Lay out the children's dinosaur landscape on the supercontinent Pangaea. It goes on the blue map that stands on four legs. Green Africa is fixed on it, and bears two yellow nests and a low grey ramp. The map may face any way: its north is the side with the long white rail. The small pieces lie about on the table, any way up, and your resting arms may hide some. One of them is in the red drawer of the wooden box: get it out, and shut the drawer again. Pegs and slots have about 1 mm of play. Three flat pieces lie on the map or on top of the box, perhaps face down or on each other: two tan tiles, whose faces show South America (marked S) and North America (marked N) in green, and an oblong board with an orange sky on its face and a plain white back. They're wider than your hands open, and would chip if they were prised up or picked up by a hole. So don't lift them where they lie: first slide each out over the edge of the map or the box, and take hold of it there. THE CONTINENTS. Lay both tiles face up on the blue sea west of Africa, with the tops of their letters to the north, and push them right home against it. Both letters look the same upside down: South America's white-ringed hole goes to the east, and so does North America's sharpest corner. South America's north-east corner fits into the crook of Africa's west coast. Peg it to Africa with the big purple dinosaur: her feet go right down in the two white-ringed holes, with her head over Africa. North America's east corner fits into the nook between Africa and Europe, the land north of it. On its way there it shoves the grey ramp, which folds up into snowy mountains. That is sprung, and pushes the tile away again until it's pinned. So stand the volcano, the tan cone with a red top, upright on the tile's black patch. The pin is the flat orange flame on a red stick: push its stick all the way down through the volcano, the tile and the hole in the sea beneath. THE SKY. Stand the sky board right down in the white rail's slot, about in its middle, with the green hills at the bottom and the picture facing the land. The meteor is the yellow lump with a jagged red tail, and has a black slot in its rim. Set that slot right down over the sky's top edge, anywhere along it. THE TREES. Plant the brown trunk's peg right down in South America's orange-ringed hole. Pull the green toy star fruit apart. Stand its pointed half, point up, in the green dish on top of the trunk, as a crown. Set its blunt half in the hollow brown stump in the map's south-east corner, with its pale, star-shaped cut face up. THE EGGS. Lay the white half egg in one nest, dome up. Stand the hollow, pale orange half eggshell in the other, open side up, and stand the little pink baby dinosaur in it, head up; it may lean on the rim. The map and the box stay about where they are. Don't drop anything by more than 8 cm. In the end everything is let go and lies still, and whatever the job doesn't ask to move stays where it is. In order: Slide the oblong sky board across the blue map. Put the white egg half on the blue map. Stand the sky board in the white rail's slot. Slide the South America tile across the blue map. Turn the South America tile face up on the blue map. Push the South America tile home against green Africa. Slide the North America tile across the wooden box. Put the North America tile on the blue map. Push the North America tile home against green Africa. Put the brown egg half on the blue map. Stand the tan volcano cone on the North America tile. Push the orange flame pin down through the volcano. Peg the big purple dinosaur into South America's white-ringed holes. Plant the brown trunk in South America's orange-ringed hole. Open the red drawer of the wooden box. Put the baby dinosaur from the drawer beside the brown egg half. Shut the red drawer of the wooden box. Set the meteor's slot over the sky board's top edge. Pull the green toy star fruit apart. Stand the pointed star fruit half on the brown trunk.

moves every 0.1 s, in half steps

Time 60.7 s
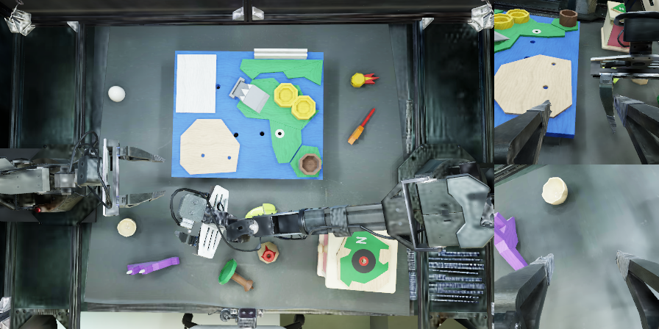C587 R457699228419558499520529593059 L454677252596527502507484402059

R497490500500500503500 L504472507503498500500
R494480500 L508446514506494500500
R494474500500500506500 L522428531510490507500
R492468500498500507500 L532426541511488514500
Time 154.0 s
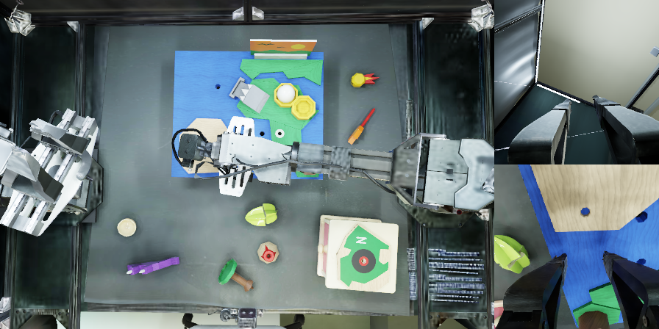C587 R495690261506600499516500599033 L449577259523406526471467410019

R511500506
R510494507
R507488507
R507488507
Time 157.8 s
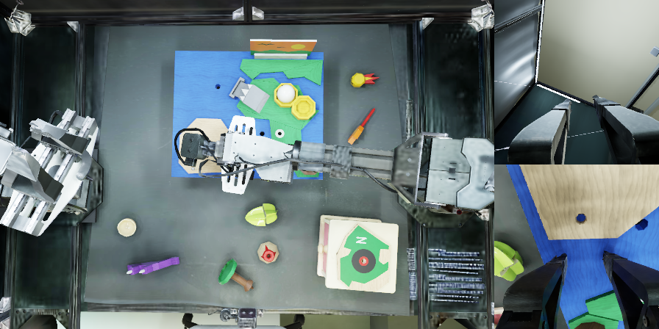C587 R495693262504600500515500599033 L449577259523406526471467410019

R496504501
R497504500
hold
hold
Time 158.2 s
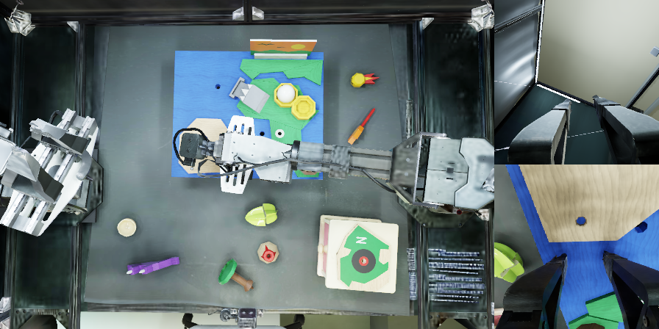C587 R495694263503600500515500599033 L449577259523406526471467410019

hold
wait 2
R496502501
R493502501
R490502501500500497500
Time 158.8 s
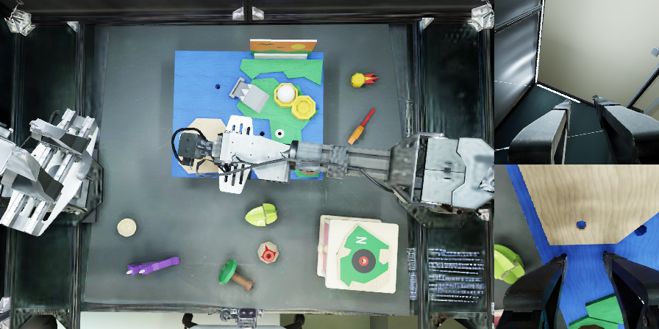C587 R494694263503600500515500599033 L449577259523406526471467410019

R489500503
R489500503500502497500
R489500503
R489500500500504497500
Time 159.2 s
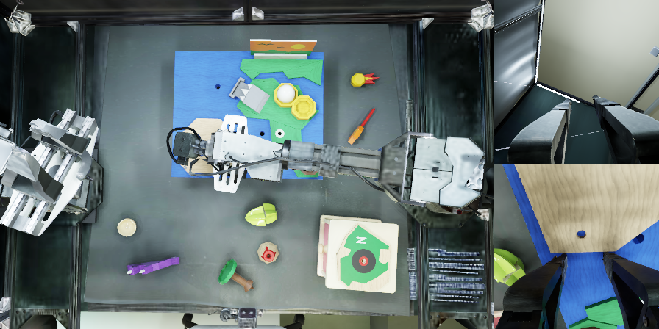C587 R492694263505600500515499599033 L449577259523406526471467410019

R487502498500506497500
R487500498499508499500
R500500500500500500500
R500500500500500500500
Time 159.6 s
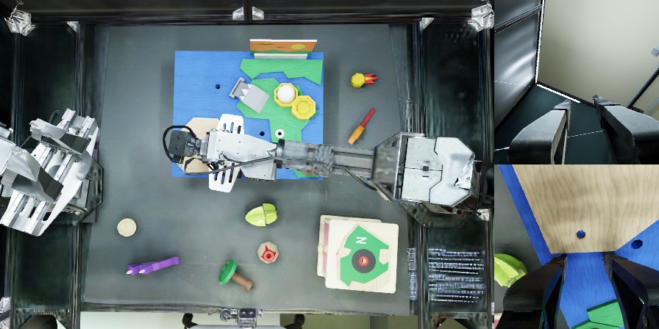C587 R490694263505600500517499599033 L449577259523406526471467410019

hold
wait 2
R497498497500504500500
R494498497500506500500
R490498496500508500500
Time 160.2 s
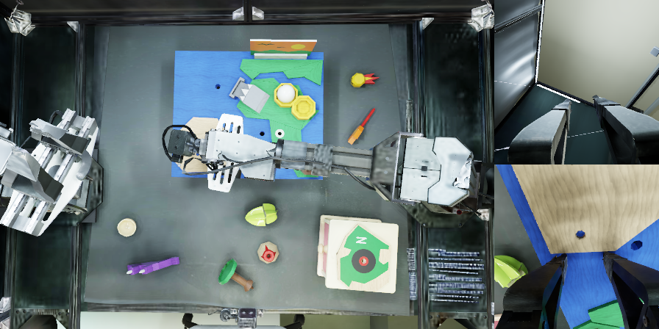C587 R489694263505600500519499598033 L449577259523406526471467410019

R487496496500508500500
R486496494500508500500
R486498494500506500500
R486498494500506500500
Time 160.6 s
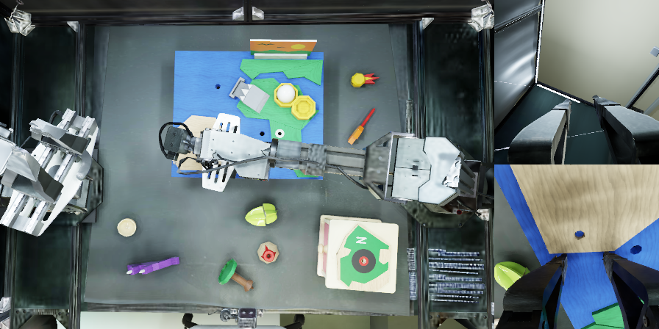C587 R487693264506600500523499597033 L449577259523406526471467410019

R486498494
R486498494500506500500
R500500500500500500500
R500500500
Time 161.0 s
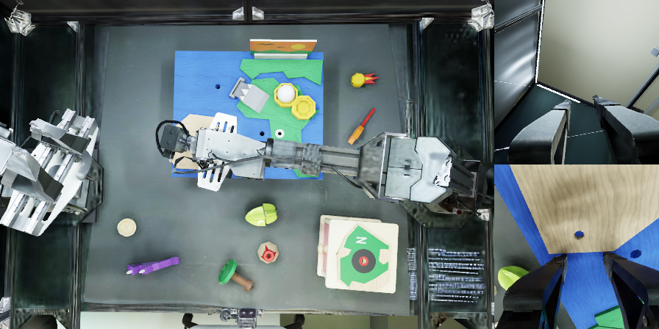C587 R486693264506600500525499597033 L449577259523406526471467410019

hold
hold
R497498494500502500500
R493496490
R490498490500504500500
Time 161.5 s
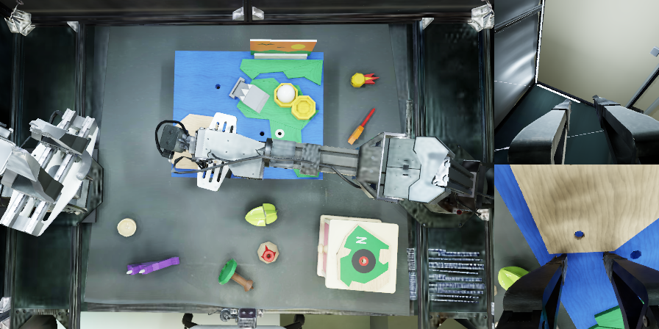C587 R485693264506600500526499597033 L449577259523406526471467410019

R487498493
R500500500
R500500500
R500498500
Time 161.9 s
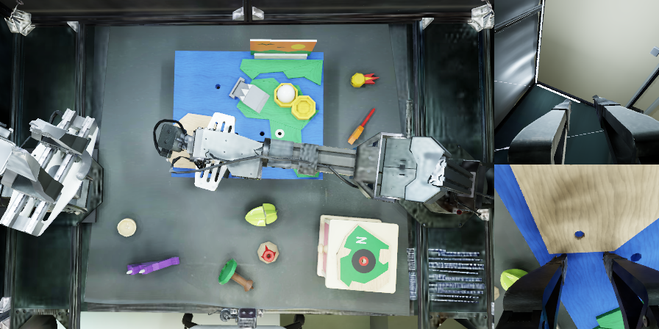C587 R484693264506600500527499596033 L449577259523406526471467410019

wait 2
R514476495
R524452490
R538428488500500503500
R545410486501500507500
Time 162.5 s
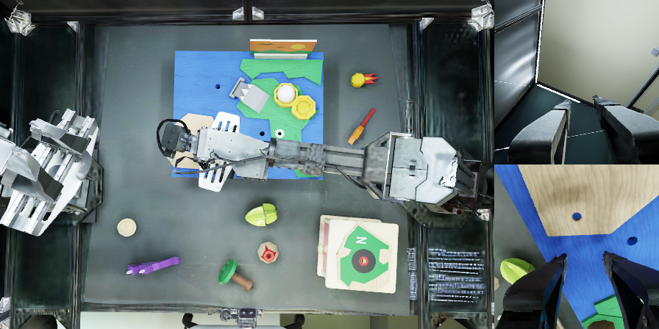C587 R488688263506600500527499596033 L449577259523406526471467410019

R547406488501500510500
R551412487500500508500 L514502500500504503500
R557414487500500508500 L528506498500506508500
R560418487501500510500 L537506498500508511500
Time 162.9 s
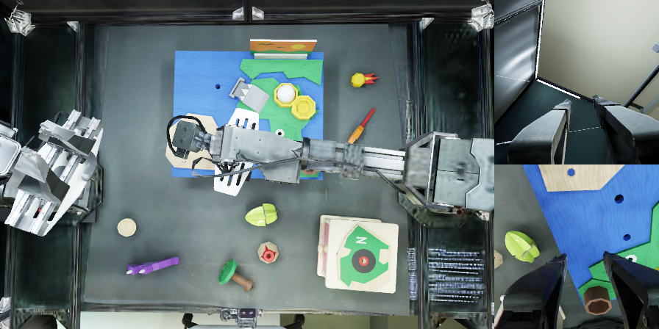C587 R496675262502600500527499596033 L452578259527407526470466411019

R543440489501500507500 L524500499500506508500
R545446489501500507500 L533504499498510513500
R555446488500500506500 L545508498497512517500
R565436487500500508500 L558510497498514521500
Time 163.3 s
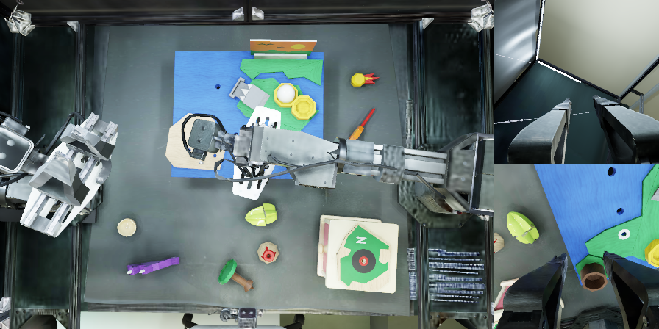C587 R503667261499600501527500596033 L458579258536410525468463413019

R548452489501500507500 L541506499500510514500
R551458489500500506500 L542510501498510516500
R562460489500500506500 L547512499497512517500
R572450488500500508500 L558518499497514523500
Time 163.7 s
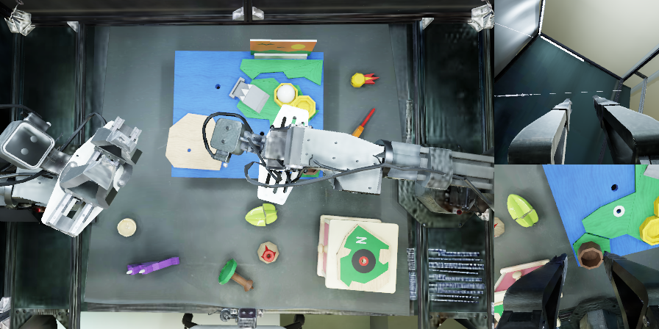C587 R513658260494600501527501596033 L469583256551417522465457416019

R554464489501500507500 L538508502498508516500
R555472491500500506500 L535512502498508516500
R565476490500500506500 L541516499497510517500
R578468488501500507500 L552524499494512523500
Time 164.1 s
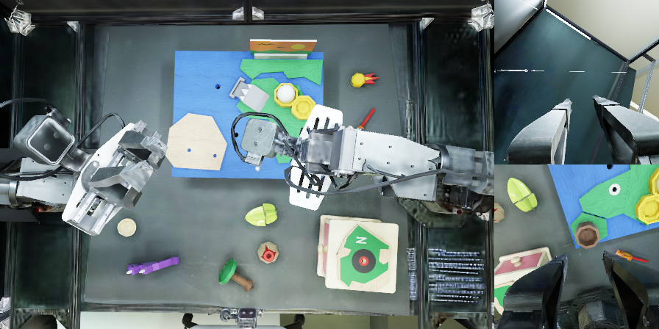C587 R523652258489599502527501596033 L477587255562424519466451420019

R558478491 L535512502497508514500
R558486491500500506500 L533514502496506515505
R569490491500500506500 L537518503496508518505
R581486488501500507500 L545526501494510523500
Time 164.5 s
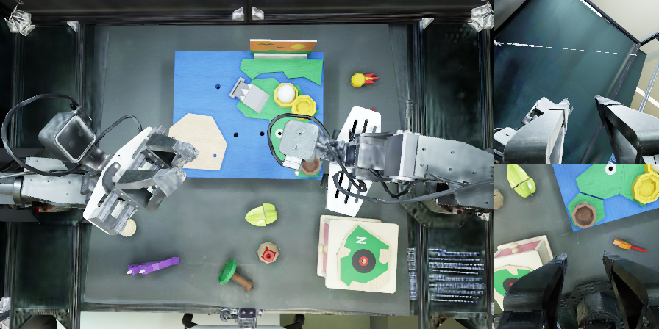C587 R534648257484599502526502596033 L485592254573433517467445423024

R557492492 L530514505497506514500
R558498491500500503500 L534522503496508518500
R569504491500500503500 L542532501493510524500
R561506491 L538530502493508521500
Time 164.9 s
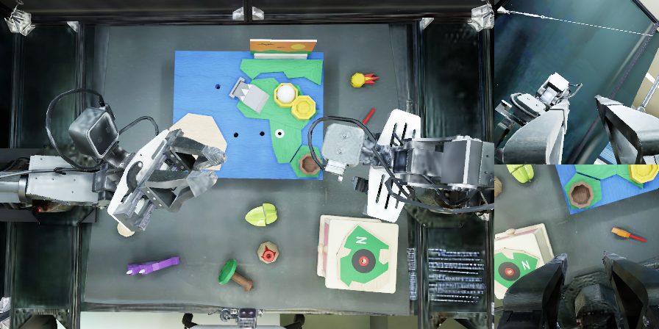C587 R545645256479598503526503596033 L492599253583446514471437428024

R533508496 L537534500493508524507
R511512497 L541544502491510528507
R504512499 L532532505491506523500
R501512499 L530536505491506523500
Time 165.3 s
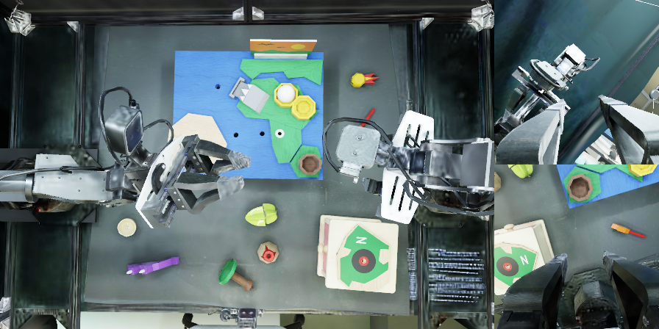C587 R548645255478598503526503596033 L498607252591460512478430432031

R501512499 L534544503488508528500
R501512499 L525534506493506521500
R501510499 L523538506493504524507
R500506500 L524546505490504530507
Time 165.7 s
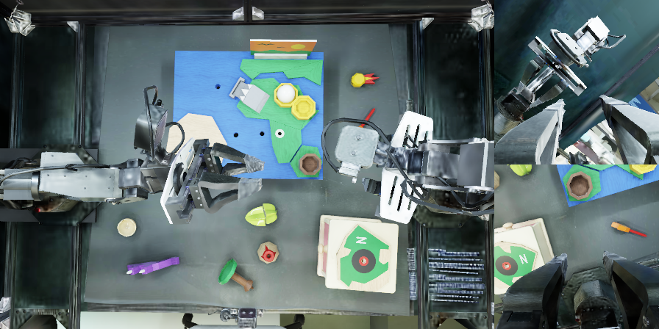C587 R548646255479598503526503596033 L504617252597476509487423437033

R500504500 L517530506490502521500
L515536507488502522500
L515546507488502528500
L511532509490502521500
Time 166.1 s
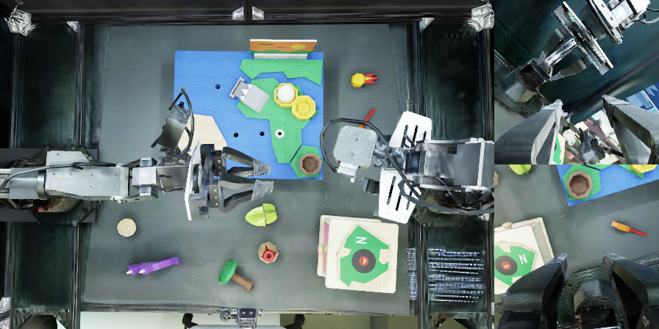C587 R548647255480598503526503596033 L507629251600499506502418444037

L507538510490502524507
L507546510488500528507
L504560510487500535508
L498562510484498538500
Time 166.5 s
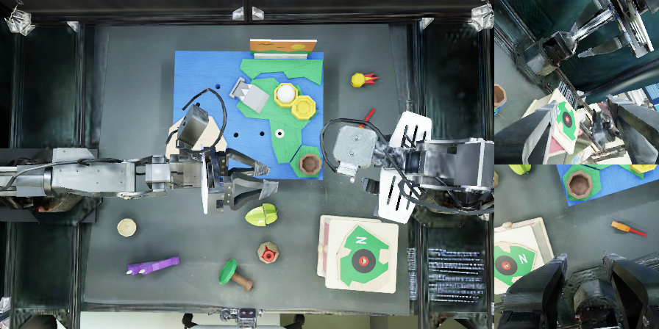C587 R548647255480598503526503596033 L508641251598520504520416450046

L491562511485498539505
L490562513485496539500
L483558514485494539505
L479556512491494539500
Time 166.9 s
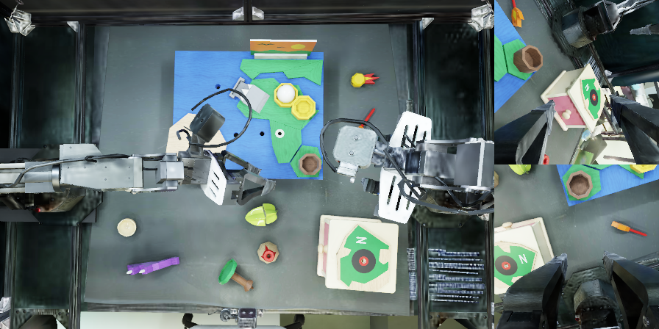C587 R548647255480598503526503596033 L506654251590543502540418459051

L473552515490492538506
L469552517488492539500
L464546518488490539500
L460542516487488538500
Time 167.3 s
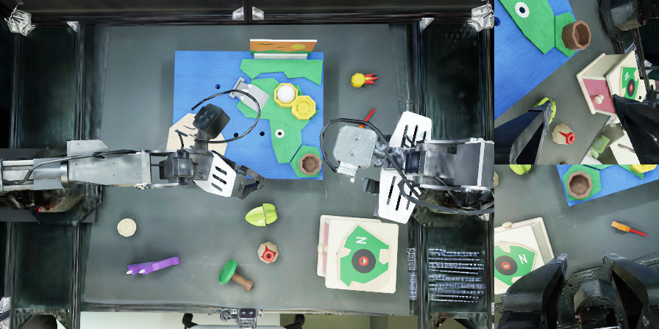C587 R548647255480598503526503596033 L500667252575566501563430466057

L457538516490488538500
L453536515490488538500
L450532515490486538500
L449528516491484539500
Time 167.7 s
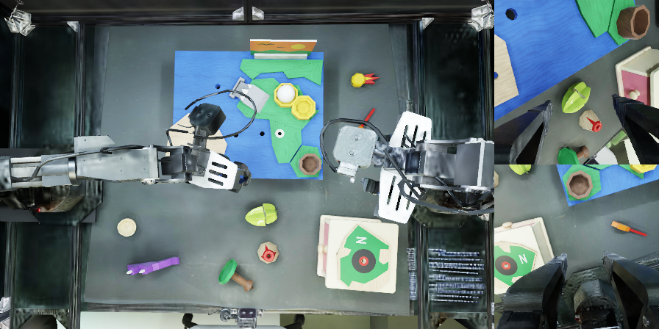C587 R548647255480598503526503596033 L490677253552586500583450476057

L446522516491484539500
L443520519492484538500
L440516519492482538500
L439514518494482540500
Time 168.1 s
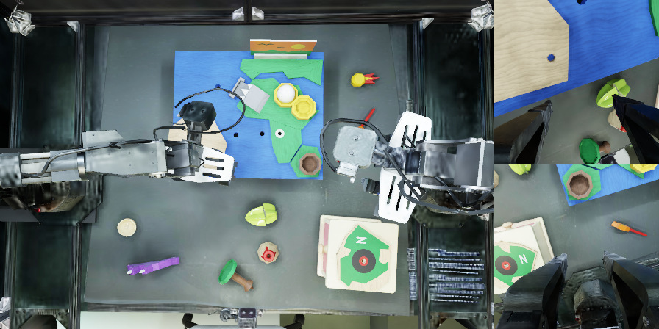C587 R548647255480598503526503596033 L479683255527596499595473486057

L462502512498488524500
L466500511498488521500
L467500512498488521500
L466500511498488521500
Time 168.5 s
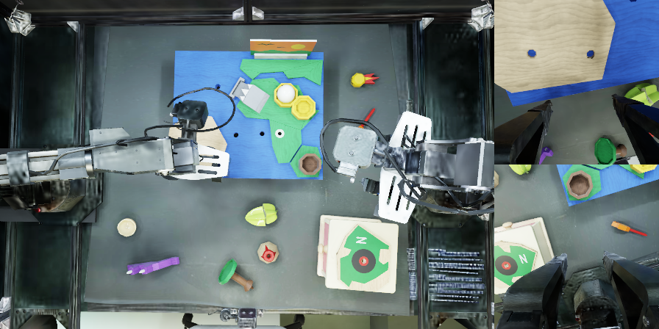C587 R548647255480598503526503596033 L472685256511599499599489492057

L477496511498490513500
L486500511498492507500
L491504508501494504500
L493506507500494503500
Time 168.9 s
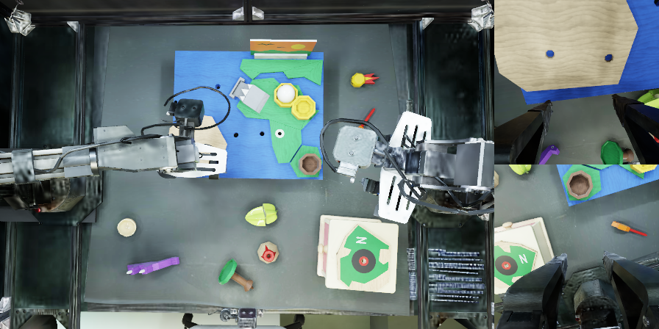C587 R548647255480598503526503596033 L469687256505600498600495495057

L491508506500494503500
L489510506499494504500
L487512507500494506500
L487510507500494506500
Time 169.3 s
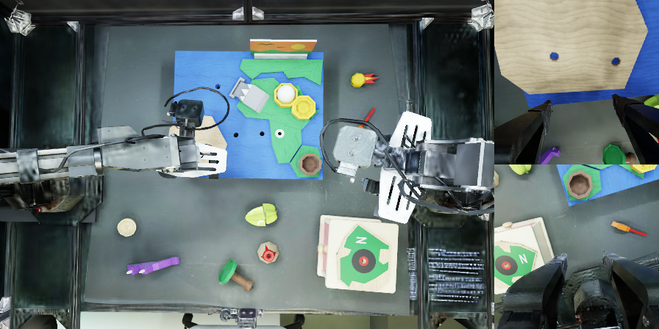C587 R548647255480598503526503596033 L468689256502600498600498496057

L489506506500494503500
L493502507
L494500506
L496498507
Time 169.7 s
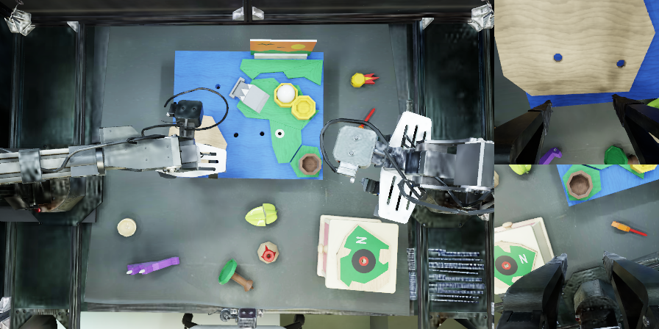C587 R548647255480598503526503596033 L467689256501600498600499497057

L494498506
L497498506
L497496506
L500494503
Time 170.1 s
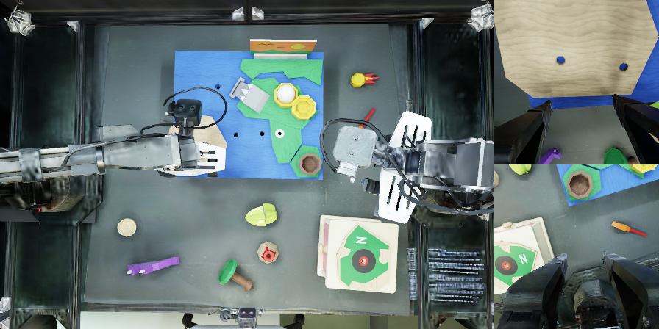C587 R548647255480598503526503596033 L467690257500600498600500498057

L499494501
L500494500
hold
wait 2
L503478500500496500500
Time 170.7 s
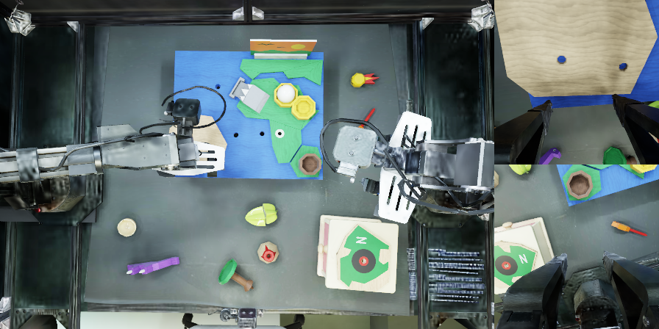C587 R548647255480598503526503596033 L467689257501600498600499499057

L507458502500490500500
L517456503501476499500
L524464505501466499500
L530476505500460497496
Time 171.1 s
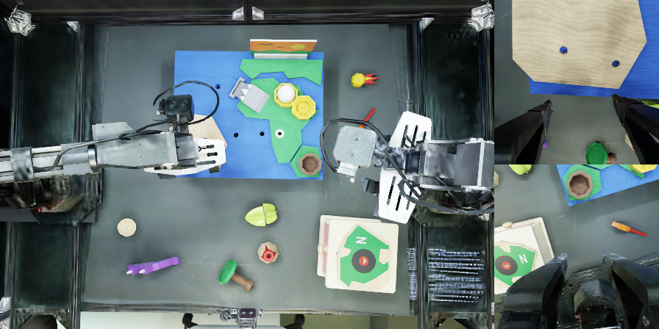C587 R548647255480598503526503596033 L468684257501600499599500512057

L530486505501460499500
L530494505500458500493
L531496506500458500495
L531498506500458500494
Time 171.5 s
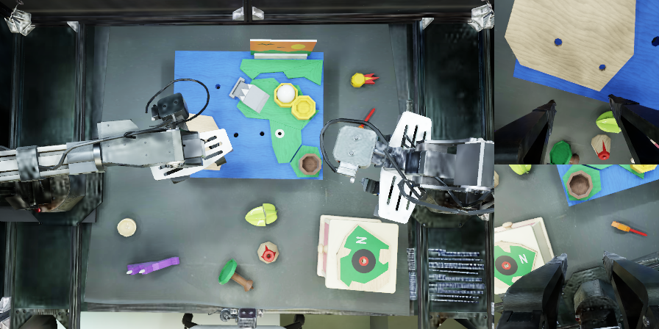C587 R548647255480598503526503596033 L473681258502600499591499541049

L531500506500458500500
L530502505500458500494
L531502506500458500500
L531502506500460500494
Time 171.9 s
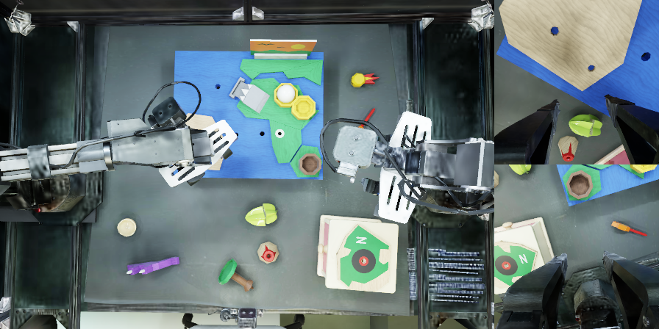C587 R548647255480598503526503596033 L477681259502600500576499565042

L531502506500460500500
L530502505500458500495
L528504506500458500500
L530506505500458500500
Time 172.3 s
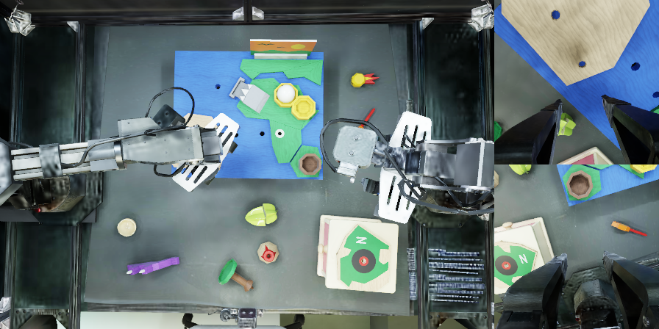C587 R548647255480598503526503596033 L481682260502600500556499583036

L530508505500458500500
L530510505499460499500
L528514503499460499500
L524520502499472499500
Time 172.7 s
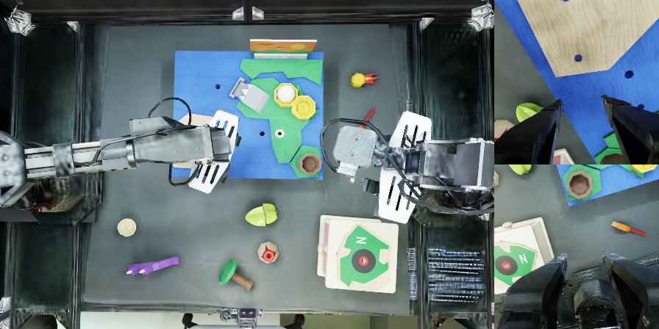C587 R548647255480598503526503596033 L485683261502600500535499594036

L517520500499484499500
L513520499500492500500
L507520499
L506522497499496501500
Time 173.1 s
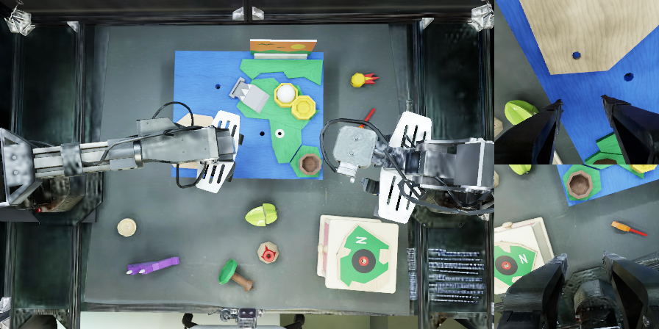C587 R548647255480598503526503596033 L487686261503600501527498596036

L506522497499494501500
L503524497
L500520497
L499514496
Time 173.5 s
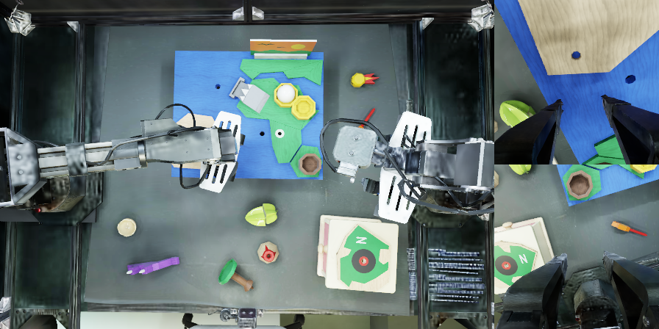C587 R548647255480598503526503596033 L488688261503600501525498597036

L499510496
L499510496
L499510496
L499510496
L499506496
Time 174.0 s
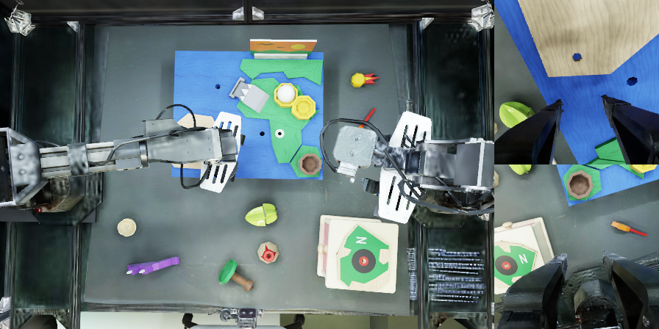C587 R548647255480598503526503596033 L488689261503600501525499597036

L500504497
hold
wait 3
L501504499
L501510499
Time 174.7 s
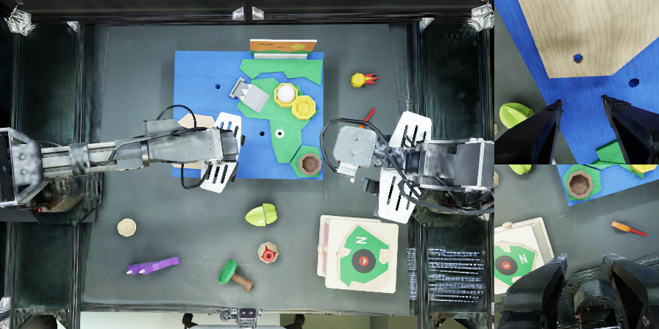C587 R548647255480598503526503596033 L488690261502600500525499597036

L500512497
L499516499
L499518499
L499516499
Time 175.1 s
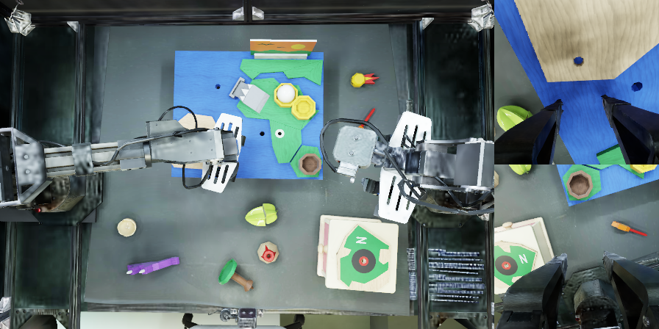C587 R548647255480598503526503596033 L488692261502600500524499597036

L499516499
L499516499
L499516499
L499514499
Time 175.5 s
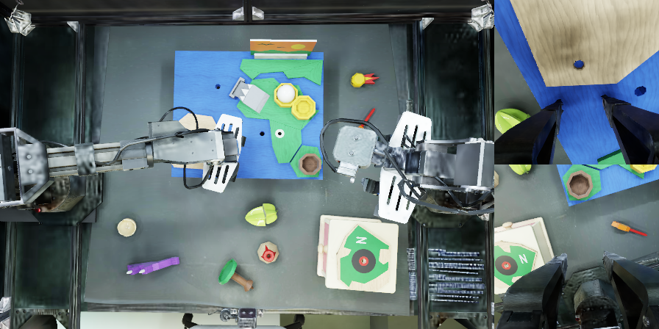C587 R548647255480598503526503596033 L488694261503600500524499597036

L500500500
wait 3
L497502500
L494500503
L491500503
L487500501
L489500500
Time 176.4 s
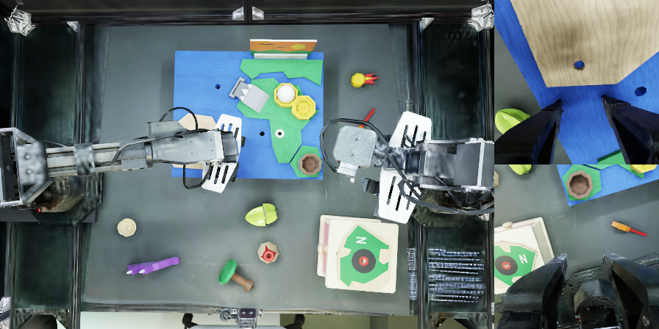C587 R548647255480598503526503596033 L487694261503600500524499597036

L490498501
L493500501
L493498501
L493498501
L493498501
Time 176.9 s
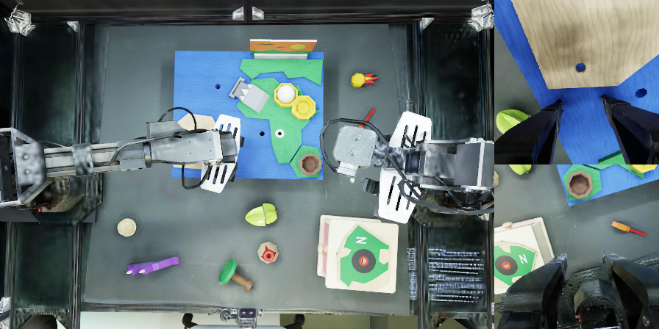C587 R548647255480598503526503596033 L487694261503600500524499597036

L496500501
L497500503
hold
L494500503
L490502504
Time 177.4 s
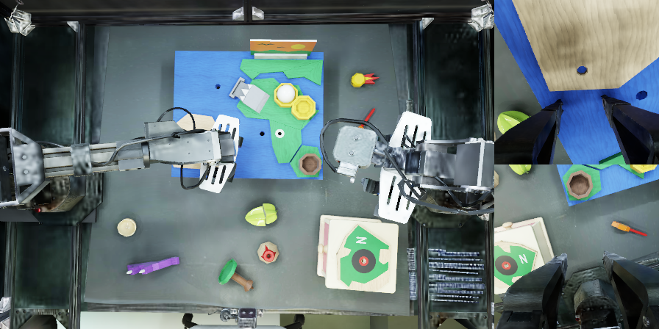C587 R548647255480598503526503596033 L486694261502600500524499597036

L489502506
L490502507
L490502507
L489502506500502500500
